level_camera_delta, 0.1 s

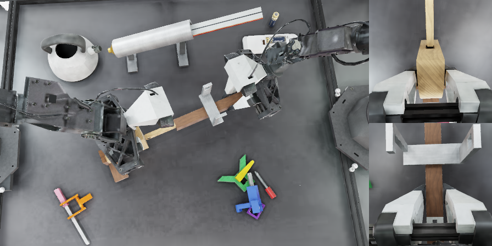R 103 719 243, -54 81 -23, -40 -1 92, 22. L -117 693 147, 11 99 5, 40 0 -92, 30. Camera 782, 0 97 26, 100 0 0

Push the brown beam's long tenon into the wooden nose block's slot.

R500500500500500500478 L504500500500500500470
